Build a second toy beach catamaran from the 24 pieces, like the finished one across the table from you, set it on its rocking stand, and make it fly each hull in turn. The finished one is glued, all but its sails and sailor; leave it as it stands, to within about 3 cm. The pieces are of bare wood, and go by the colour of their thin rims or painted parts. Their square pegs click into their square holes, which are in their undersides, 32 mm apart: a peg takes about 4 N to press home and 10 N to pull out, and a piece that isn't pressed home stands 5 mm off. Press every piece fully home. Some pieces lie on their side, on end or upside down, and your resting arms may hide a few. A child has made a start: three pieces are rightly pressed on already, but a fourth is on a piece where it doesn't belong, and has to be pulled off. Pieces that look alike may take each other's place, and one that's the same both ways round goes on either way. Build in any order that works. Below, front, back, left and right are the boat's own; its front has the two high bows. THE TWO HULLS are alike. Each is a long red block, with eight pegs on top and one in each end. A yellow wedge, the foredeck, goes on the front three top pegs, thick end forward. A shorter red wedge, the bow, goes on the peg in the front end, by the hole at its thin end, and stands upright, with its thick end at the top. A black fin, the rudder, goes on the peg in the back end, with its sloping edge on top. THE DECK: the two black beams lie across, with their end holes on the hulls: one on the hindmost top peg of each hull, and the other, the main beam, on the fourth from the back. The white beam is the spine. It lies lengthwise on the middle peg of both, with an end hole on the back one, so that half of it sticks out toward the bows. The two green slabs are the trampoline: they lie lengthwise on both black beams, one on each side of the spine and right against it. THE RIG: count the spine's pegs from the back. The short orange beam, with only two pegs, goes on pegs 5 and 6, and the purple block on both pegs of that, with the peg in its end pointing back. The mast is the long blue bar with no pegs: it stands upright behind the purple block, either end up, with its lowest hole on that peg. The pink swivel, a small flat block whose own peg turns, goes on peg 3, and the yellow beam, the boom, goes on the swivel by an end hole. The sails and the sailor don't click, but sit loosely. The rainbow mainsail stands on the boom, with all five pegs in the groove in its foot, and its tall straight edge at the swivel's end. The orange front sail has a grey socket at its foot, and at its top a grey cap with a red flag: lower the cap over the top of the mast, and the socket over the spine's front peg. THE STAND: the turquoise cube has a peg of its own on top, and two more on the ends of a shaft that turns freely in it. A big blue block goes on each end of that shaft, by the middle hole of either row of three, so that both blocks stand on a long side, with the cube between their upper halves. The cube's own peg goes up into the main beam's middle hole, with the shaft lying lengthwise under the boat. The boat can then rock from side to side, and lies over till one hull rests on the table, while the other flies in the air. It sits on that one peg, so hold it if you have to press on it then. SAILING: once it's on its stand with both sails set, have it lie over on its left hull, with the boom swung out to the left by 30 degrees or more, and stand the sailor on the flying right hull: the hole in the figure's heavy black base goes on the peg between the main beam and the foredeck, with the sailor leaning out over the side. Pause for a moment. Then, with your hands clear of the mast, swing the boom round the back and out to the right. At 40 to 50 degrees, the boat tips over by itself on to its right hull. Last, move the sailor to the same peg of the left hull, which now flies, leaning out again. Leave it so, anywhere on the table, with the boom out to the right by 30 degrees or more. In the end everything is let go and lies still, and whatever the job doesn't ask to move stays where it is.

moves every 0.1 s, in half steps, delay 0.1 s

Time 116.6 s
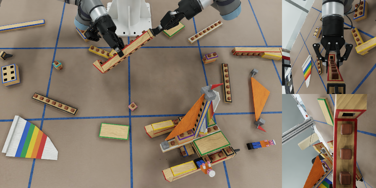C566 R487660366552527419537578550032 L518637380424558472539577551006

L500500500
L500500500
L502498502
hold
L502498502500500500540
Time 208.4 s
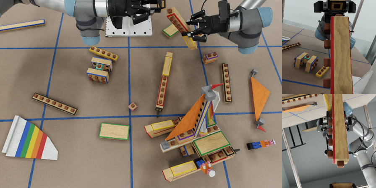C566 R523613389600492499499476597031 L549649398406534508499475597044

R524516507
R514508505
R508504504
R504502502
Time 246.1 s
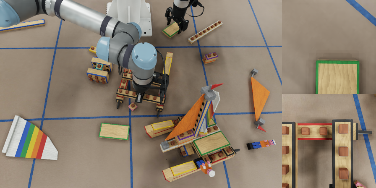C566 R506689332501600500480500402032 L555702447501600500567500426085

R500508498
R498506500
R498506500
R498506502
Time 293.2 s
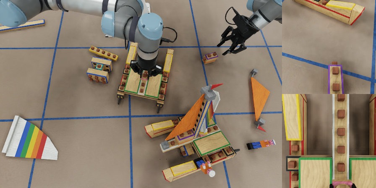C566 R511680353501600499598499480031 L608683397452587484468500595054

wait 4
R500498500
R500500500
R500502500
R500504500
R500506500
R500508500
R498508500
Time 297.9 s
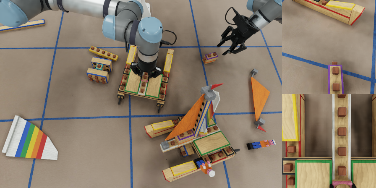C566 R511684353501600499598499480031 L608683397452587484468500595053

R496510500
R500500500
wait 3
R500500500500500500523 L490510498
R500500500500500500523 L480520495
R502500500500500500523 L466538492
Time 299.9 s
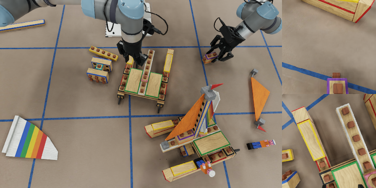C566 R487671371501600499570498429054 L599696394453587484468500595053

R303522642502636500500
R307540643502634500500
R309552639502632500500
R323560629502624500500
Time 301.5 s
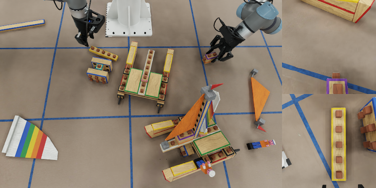C566 R440686405500600499462499408054 L598696395452587484468500595053

hold
hold
hold
hold
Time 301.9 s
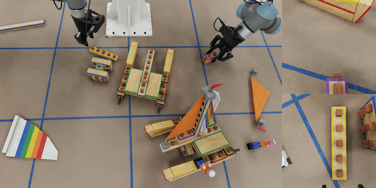C566 R440686406500600499461499408054 L598696395452587484468500595053

hold
R506512496 L500500500498498500460
R510526494 L500500500498498500460
R514546493502498500500 L500500500498500500460
R516564491
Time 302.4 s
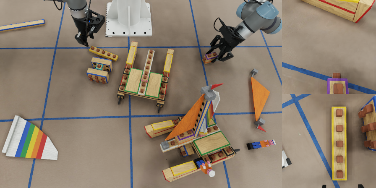C566 R441688406500600499462499408054 L599696394453587483468500595040

R514574491 L498500502500500500460
R510578493 L498500502500500500468
R506568494 L500500500500500500468
R504556496 L500500500500500500468
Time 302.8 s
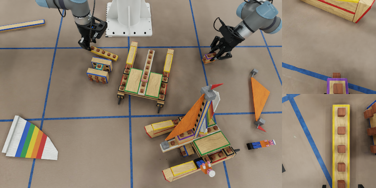C566 R442696405500600500462500407054 L598696395453586483468501595032

R502538498
R502524500
R502514500
R502508500
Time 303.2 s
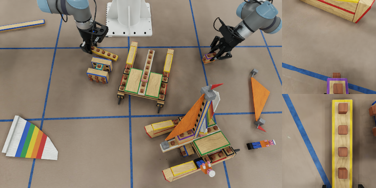C566 R442700404500600500463500407054 L598696395453586483468501595032

R500504500
hold
hold
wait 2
R500500500500500500460
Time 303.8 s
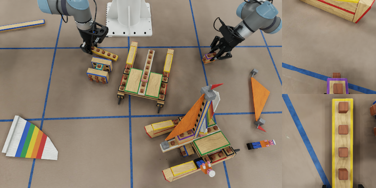C566 R442701404500600500462500407054 L598696395453586483468501595032

R500500500500500500460
R500500500500500500460
hold
R500500500500500500461
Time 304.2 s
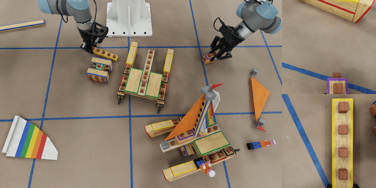C566 R442701404500600500462500407032 L598696395453586483468501595032

R500500500500500500469
R500482500500500500469
R500466500500500500469
R510428493500506500490
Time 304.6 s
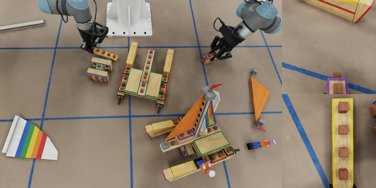C566 R442700405500600500462500407032 L598696395453586483468501595032

R521396485500512500490
R535376472500520500490
R550366462500528500490
R579372440500546500490
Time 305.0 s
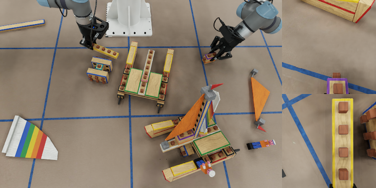C566 R445688402500600500457500410032 L598696395453586483468501595032

R604382421500560500490
R633400398500578500490
R656416382500590500490
R669436370500600500490
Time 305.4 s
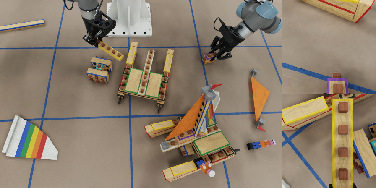C566 R459675393500600500435500424032 L598696395453586483468501595032

R679450363500606500490
R685460359500608500490
R687468359500610500490
R681476363500606500490
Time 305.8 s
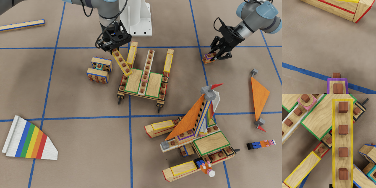C566 R481670376500600500409500459032 L598696395453586483468501595032

R673482368500600500490
R654496381500590500490
R637506395500578500490
R608526417500562500490
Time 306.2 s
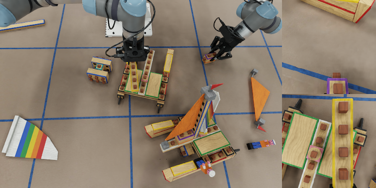C566 R503669360500600500400500502032 L598696395453586483468501595032

R585542434500550500490
R554546457500532500490
R533546472500520500490
R517532485500510500490
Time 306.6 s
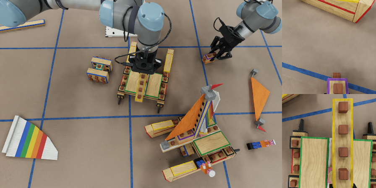C566 R510674354500600500402500518032 L598696395453586483468501595032

R508520490
R504510496
R502504498
hold
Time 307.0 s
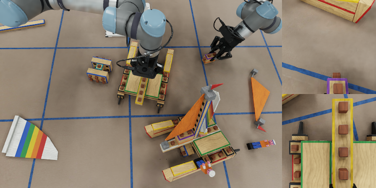C566 R511676353500600500402500520032 L598696395453586483468501595032

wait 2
R502502500500502498490
R502504500
R500506502
R498508502
R496510502
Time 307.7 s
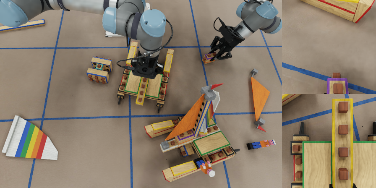C566 R512676353501600500402501520032 L598696395453586483468501595032

R496510502
R496510502
R494510502
R494510502
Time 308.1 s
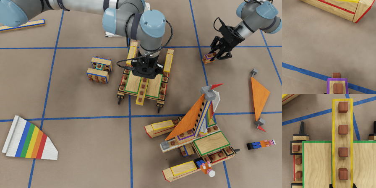C566 R512677353501600500402501521032 L598696395453586483468501595032

R492510502
R492510502
R492510502
R494510500
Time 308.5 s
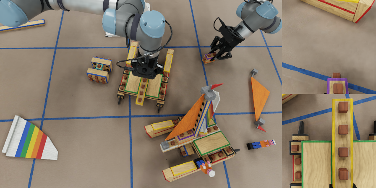C566 R512678353501600500402501521032 L598696395453586483468501595032

R496510500
R496512500
R500500500
hold
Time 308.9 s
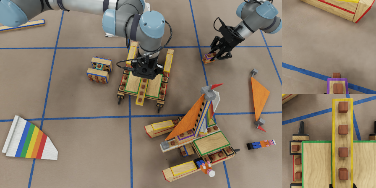C566 R512678353501600500402501521032 L598696395453586483468501595032

hold
hold
hold
hold
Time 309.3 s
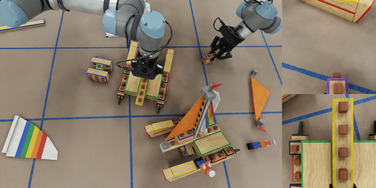C566 R512678353501600500402501521032 L598696395453586483468501595032

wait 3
R500496500500500498490
R500492500
R498492500
R494494500500500496490
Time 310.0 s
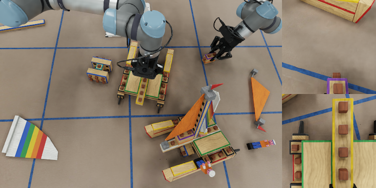C566 R512677354501600500402501520032 L598696395453586483468501595032

R492498498
R492500498
R494500496
R494500496
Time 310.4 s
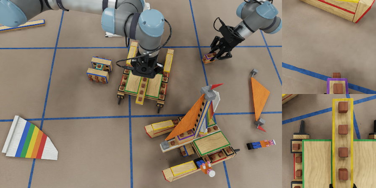C566 R512677354502600501402502520032 L598696395453586483468501595032

R494500496
R496502496
R496502498
hold
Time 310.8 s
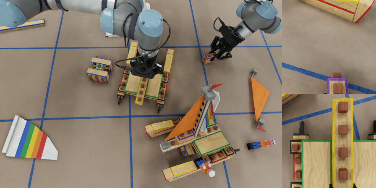C566 R511677353502600500402502520032 L598696395453586483468501595032

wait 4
R502500500
R504502500
R504504500
R504506500
R504506502
R502506502
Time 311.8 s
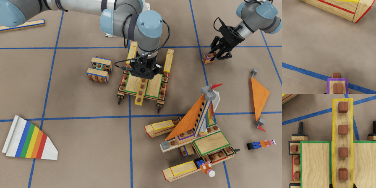C566 R511677353502600500402502521032 L598696395453586483468501595032

R502506504
R502506504
R500506504
R498508504
R500510502
R500510502
R502510502
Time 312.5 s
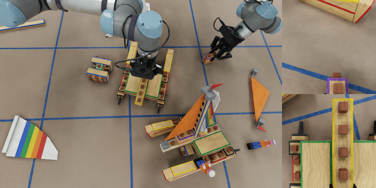C566 R511678353503600500402503521032 L598696395453586483468501595032

R502512502
R502512502
R502510502
R502510502
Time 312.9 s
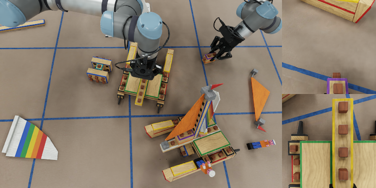C566 R511679353503600500402502521032 L598696395453586483468501595032

R502508502
R502508500
R502508502
R502508502
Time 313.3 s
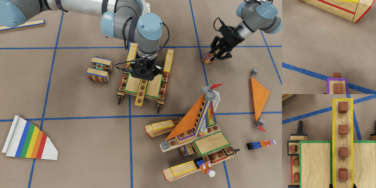C566 R511680353502600500402502521032 L598696395453586483468501595032

R502508502
R502508502
R502506502
R502504502
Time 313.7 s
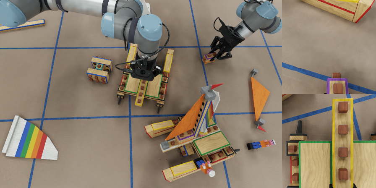C566 R511681353502600500402502521032 L598696395453586483468501595032

R502504502
R500500500
hold
R500498500
R498496500
R498494502
R498494502
R498496500
R498498500
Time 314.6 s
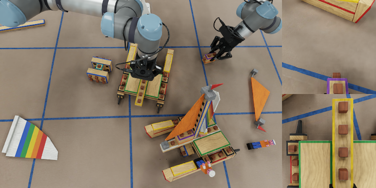C566 R511680353502600500402502521032 L598696395453586483468501595032

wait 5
R502500500500508500490
R502502500500516500490
R502502500500534500490
R500502500500550500490
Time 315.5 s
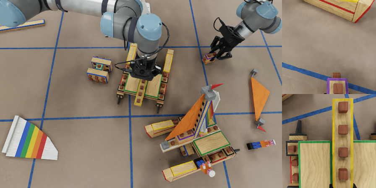C566 R511680353502600500403502525032 L598696395453586483468501595032

R500502498500566500490
R500502500500580500490
R500502500500584500490
R500500500500584498490
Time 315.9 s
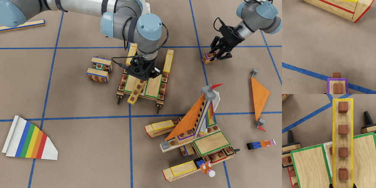C566 R511680353502600500414502551031 L598696395453586483468501595032

R502500502500574498490
R502500502500562500490
R502502502500548500490
R502502504500536500490
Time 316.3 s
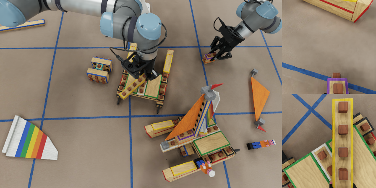C566 R511680352503600499433503574031 L598696395453586483468501595032

R502502504500524500490
R502502504500514500490
R502500504500508500490
R502502504
